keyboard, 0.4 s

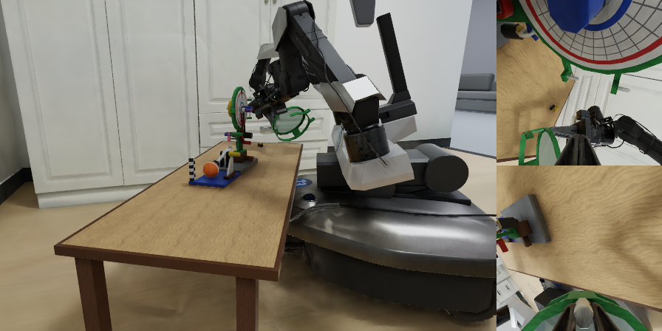R 109 180 1364, 13 70 -70, 44 59 68, 14. L 74 76 1193, -30 31 90, -33 -92 21, 0. Camera 600, 0 25 97, 100 0 0

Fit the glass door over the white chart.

R> d9 r3 s8 k1 e7 l7 x14
